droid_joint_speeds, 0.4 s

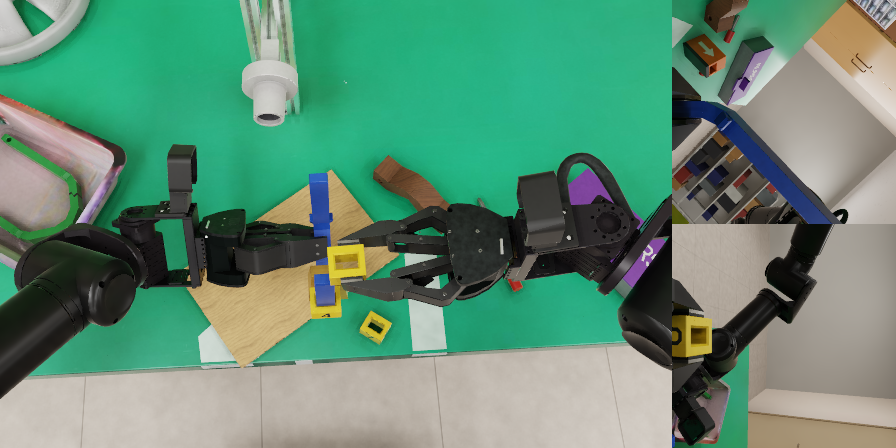R joints -39 -58 49 -118 -61 12 44, 383 -19 354, -4 99 -12, 100 4 1, 30. L joints -54 38 -89 -68 95 9 -58, 467 16 160, 1 -100 0, -71 -1 70, 12. Camera 207 4 978, 33 -1 -94, -4 -100 0

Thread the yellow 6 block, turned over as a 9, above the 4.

[0.02, 0.08, 0.02, 0.00, 0.00, 0.00, -0.08, 0.85, 0.00, 0.00, 0.00, 0.00, 0.00, 0.00, 0.00, 1.00]
